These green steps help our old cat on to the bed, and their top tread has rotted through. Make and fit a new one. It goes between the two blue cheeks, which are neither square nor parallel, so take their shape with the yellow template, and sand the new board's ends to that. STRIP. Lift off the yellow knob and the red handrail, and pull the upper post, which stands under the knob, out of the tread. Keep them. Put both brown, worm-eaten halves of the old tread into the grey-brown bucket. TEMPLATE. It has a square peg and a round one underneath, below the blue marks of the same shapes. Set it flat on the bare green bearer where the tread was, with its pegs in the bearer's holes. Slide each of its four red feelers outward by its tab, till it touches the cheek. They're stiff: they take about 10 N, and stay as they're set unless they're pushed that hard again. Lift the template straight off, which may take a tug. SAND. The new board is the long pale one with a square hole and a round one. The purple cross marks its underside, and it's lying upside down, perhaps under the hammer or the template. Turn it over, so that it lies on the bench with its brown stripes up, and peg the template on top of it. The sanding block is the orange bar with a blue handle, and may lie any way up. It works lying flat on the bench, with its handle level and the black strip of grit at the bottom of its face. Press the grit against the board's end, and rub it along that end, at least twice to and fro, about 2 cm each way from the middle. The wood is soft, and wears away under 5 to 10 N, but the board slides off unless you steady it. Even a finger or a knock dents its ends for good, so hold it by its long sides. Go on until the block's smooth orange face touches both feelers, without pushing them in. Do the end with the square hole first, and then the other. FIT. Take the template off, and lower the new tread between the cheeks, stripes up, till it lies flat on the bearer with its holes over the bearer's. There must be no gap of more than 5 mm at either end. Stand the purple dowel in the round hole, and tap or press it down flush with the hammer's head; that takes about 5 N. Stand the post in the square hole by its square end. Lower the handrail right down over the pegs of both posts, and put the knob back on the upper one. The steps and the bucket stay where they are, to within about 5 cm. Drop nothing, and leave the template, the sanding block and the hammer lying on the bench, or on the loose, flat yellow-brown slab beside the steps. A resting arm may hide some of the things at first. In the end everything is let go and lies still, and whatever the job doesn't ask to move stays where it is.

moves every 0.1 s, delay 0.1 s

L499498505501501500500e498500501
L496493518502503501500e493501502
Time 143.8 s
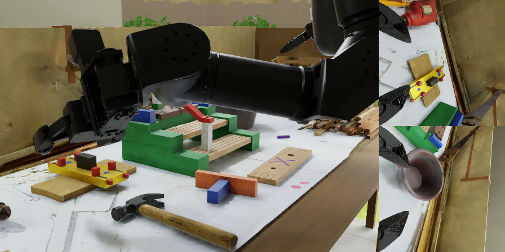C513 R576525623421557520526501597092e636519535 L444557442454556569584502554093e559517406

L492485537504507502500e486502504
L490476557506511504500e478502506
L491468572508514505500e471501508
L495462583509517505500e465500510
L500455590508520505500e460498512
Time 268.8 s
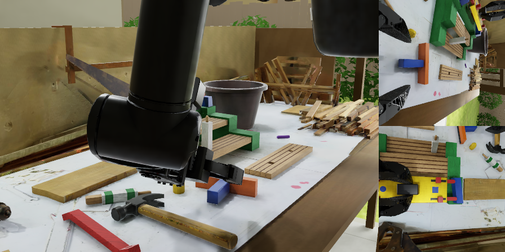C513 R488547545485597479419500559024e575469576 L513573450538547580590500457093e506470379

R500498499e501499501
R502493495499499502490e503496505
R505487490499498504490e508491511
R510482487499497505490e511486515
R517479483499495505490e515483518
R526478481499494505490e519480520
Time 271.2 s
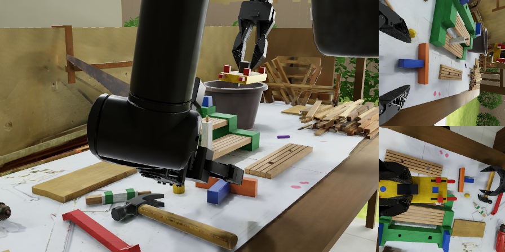C513 R536528524478594474410491541024e600448595 L513573450538547580590500457093e506470379

hold
R501505499e499503500
R505519495499502499490e497510499
R512538491499505497490e496520497
R522554487498506495490e495528495
R531563483498507494490e496534494
R540565483500507493490e497536492
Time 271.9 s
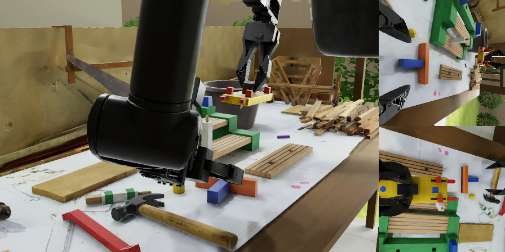C513 R541548520478594475414493550024e599457593 L513573450538547580590500457093e506470379

R545562482501507492490e498536491
R545553483501506492490e500532491
R540540487501504494490e503525493
R527524492501502496490e503515495
R514510495e501507498
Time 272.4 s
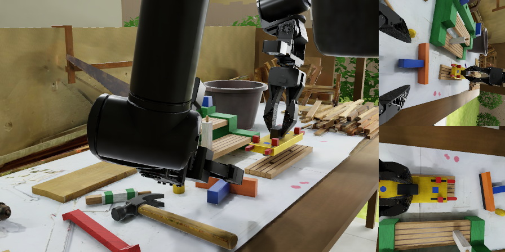C513 R558570515484597480419499558024e599470590 L513573450538547580590500457093e506470379

R504502497
R501500498
R501500498
R502499498
R502499498
R502500498
hold
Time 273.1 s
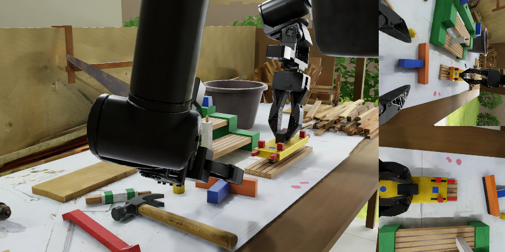C513 R560572514485597480419500559024e599472589 L513573450538547580590500457093e506470379

hold
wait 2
R499502501
R498503501
R499503501
R501504500
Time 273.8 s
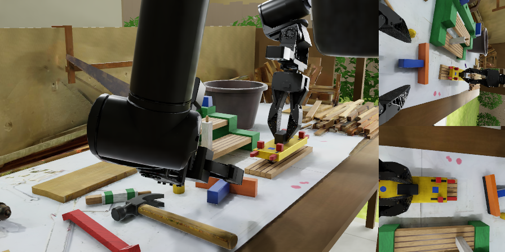C513 R560572514485597480419500558024e599472589 L513573450538547580590500457093e506470379

R501505500
R501504500
R501504500
R500505500
R501504500
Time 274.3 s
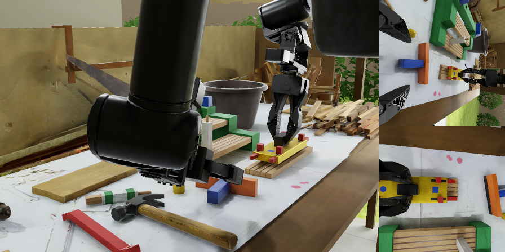C513 R560574514485597480419500558024e599473589 L513573450538547580590500457093e506470379

R501504500
R500505500
R501506500
R501505500
R501504500
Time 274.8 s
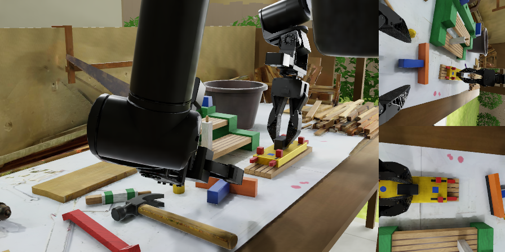C513 R560576514485597480419500558024e599473589 L513573450538547580590500457093e506470379

R500502500
hold
hold
hold
R501501500500501501540
R501501500500501501540
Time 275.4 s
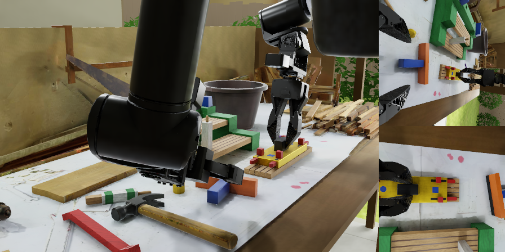C513 R559577514485597480419499559026e599474589 L513573450538547580590500457093e506470379

R503501501500500499540
R502501502500500499540
R500501502500500500532
R500501501500500500521
R500500500500500500509
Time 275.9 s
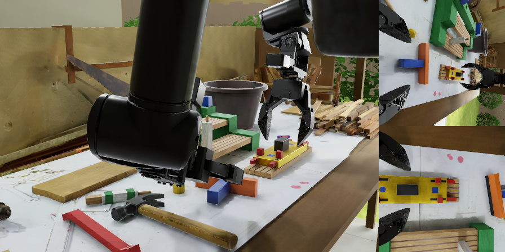C513 R560577514485597479419500559086e599474589 L513573450538547580590500457093e506470379

hold
hold
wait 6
R499510500e500504498
R500530500e499511494
R504536500e499513493
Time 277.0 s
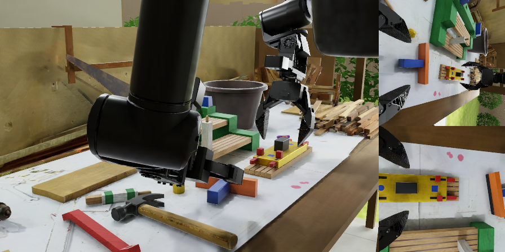C513 R558580514484596479419499559092e599474588 L513573450538547580590500457093e506470379

R508521500e500508496
R503506499
hold
hold
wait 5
R500500500500500500463
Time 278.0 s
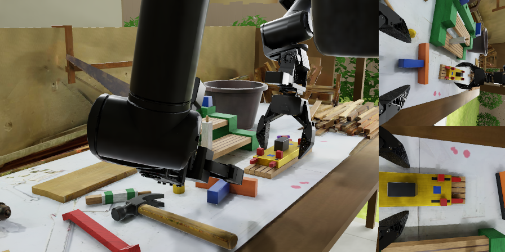C513 R560587514485597480419500559092e599478587 L513573450538547580590500457093e506470379

R500500500500500500463
R500500500500500500468
R501500500500500500485
R501499500500500500485
R501500500500500500485
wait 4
L502508506501500500464
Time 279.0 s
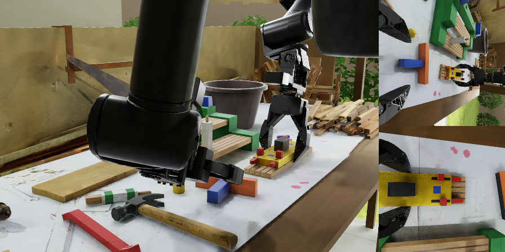C513 R559587514485597480419499559070e599478587 L513573450538547580590500457093e506471380

L504515511501500500464
L506516512500501500468
L504512508500501500483
L501510506
L501508505
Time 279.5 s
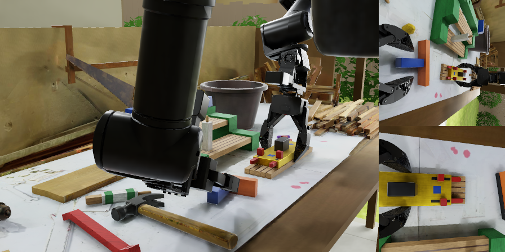C513 R560587514485597480419499559070e599478587 L515579454539547579590500456057e506476383

L501506505
L501506505
L501506504
L501506504
L501507504
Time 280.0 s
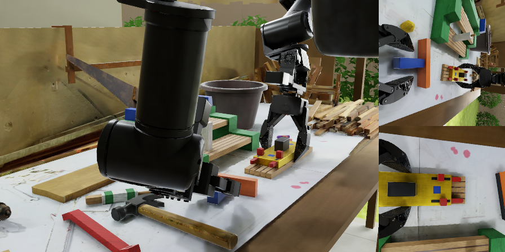C513 R560587514485597480419499559070e599478587 L516582456539546580590500456056e506479385

L500505503
L499503501
L498501500
hold
hold
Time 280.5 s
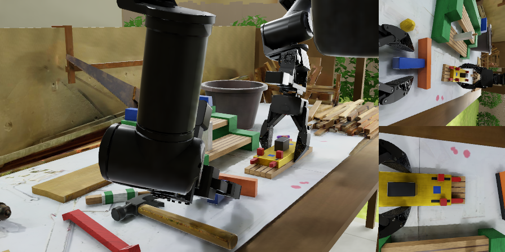C513 R560587514485597480419499559070e599478587 L516583457539546580590500456056e506481386

L499500500499500500460
L499500500499500500460
L499499501500500500462
L500500500500500500480
L500500499500500500486
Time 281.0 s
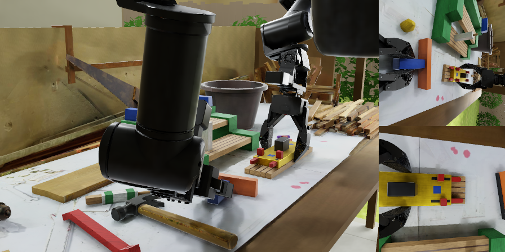C513 R560587514485597480419499559070e599478587 L516583457538547579590500457024e506480386

L500500500500500500486
L500500500500500500486
L500495500
L500490500
L508479507
L517471513501502500490
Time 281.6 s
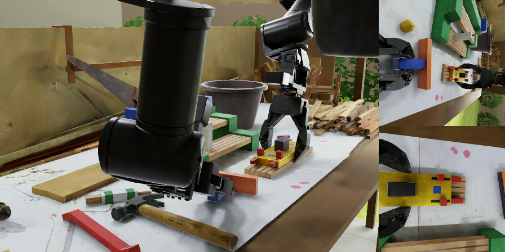C513 R560587514485597480419499559070e599478587 L517581457538548579590499457024e506478384

L524480521502503500490
L522495523
L522501520
L517500515501501499490
L513503512
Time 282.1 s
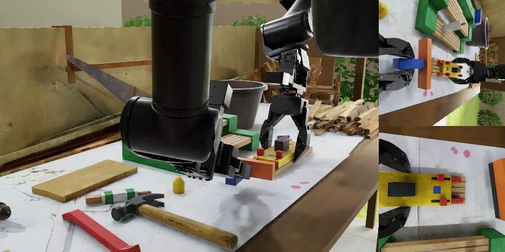C513 R560587514485597480419499559070e599478587 L527577465540547578589500454024e505473382

L509505511
L508505509500501500490
L506504507
L505503507
L505503506501501499490
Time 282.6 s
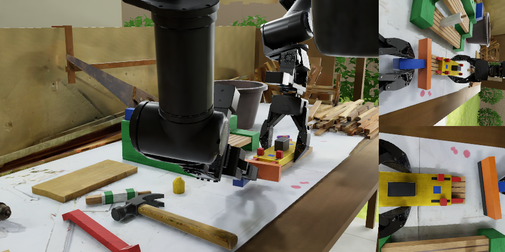C513 R560587514485597480419499559070e599478587 L530579469541548578588500453024e505475384

L505504505
L504504505
L503502505
L502501503
hold
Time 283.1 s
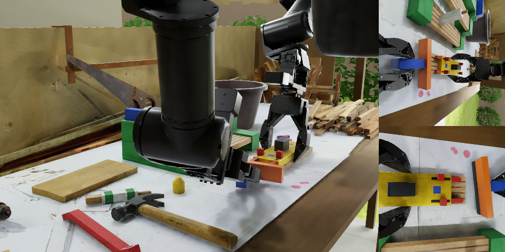C513 R560587514485597480419499559070e599478587 L532581471542547578588500452024e505478386

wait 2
L503503505
L505506509500501501490
L507507510
L506505510
L505502509
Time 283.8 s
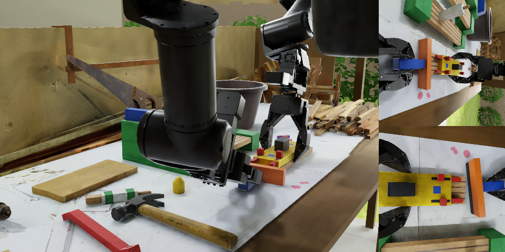C513 R560587514485597480419499559070e599478587 L534583474543547577587500452024e505480387

L504501507
L511501500
L518501494
L519501492
L518501491
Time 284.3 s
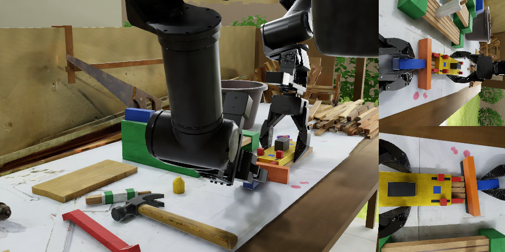C513 R560587514485597480419499559070e599478587 L538583476541547578588502452024e505481387

L507501497
L499501501
L488501507
L481501511
L475501515
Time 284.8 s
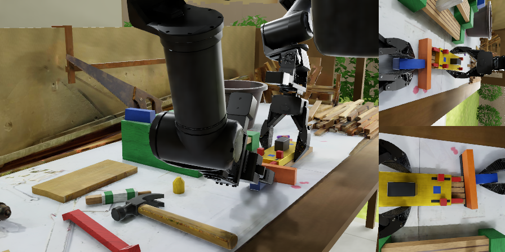C513 R560587514485597480419500559070e599478587 L539583475544547577587499451024e505481388

L475501515
L480501511
L485501508
L495500503
L502500499
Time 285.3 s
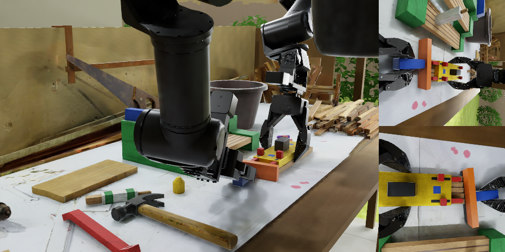C513 R560587514485597480419500559070e599478587 L532584480543547577587500451024e504482390

L511501495
L519501491
L526501488
L529502486
L522501489
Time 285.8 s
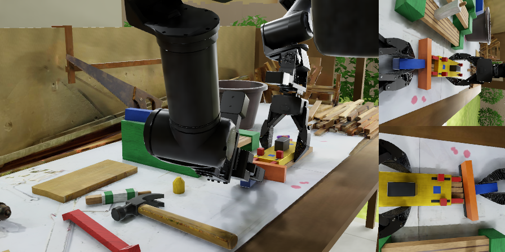C513 R560587514485597480419500559070e599478587 L537583478541547578588502452024e505481388

L517501491
L507501497
L499501502
L489501507
L482501511
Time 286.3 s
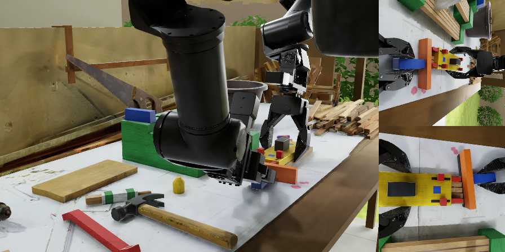C513 R560587514485597480419500559070e599478587 L541584476543547577587500451024e505481387

L475501515
L474500515
L480500512
L486500508
L497501503
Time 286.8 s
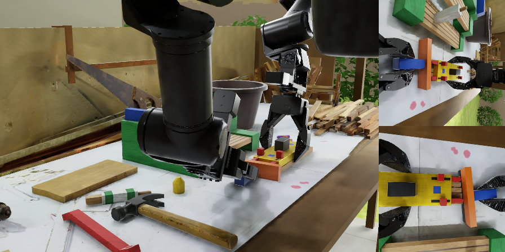C513 R560587514485597480419500559070e599478587 L533584481543547577587500451024e504482390

L502500500
L511500495
L519501491
L526501488
L528501487
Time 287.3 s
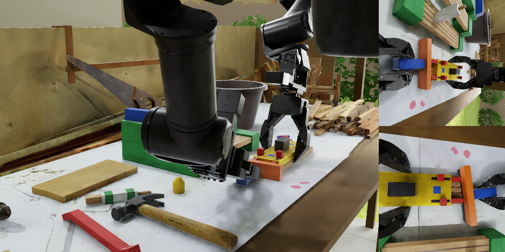C513 R560587514485597480419500559070e599478587 L535583480541547578588502453024e504482389

L520501491
L513501494
L511500495
L507501498
L501501501
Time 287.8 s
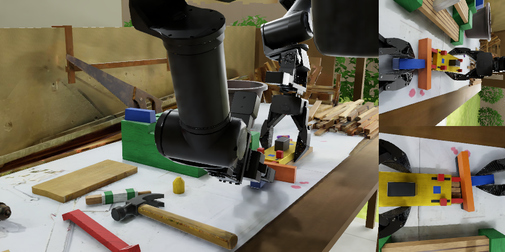C513 R560587514485597480419500559070e599478587 L541584478542547578588501452024e506481387

L495500504
L493500505
L492500506
L491500506
L489500507
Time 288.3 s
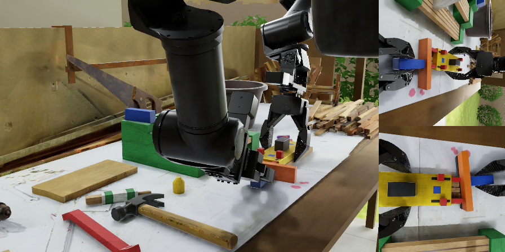C513 R560587514485597480419500559070e599478587 L541584478544547577587500451024e505482388

L490500506
L493500504
L495500503
L496500502
L496500502
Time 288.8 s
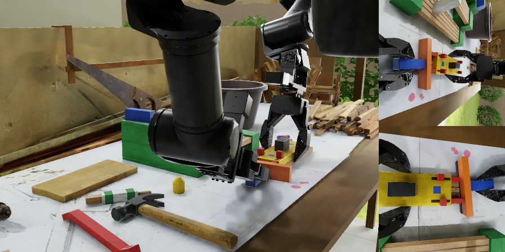C513 R560587514485597480419500559070e599478587 L539584480543547577587500451024e505482389

L496500502
L497500502
L498500501
hold
hold
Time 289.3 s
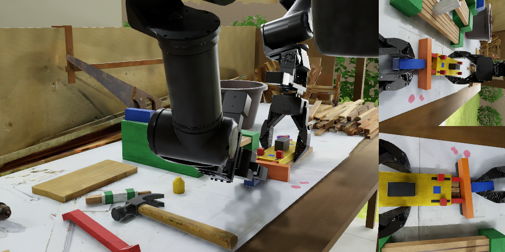C513 R560587514485597480419500559070e599478587 L538584480543547577587500451024e505482389

L490501506501499500490
L481502511
L481502510
L485501507
L497501500
L505501496
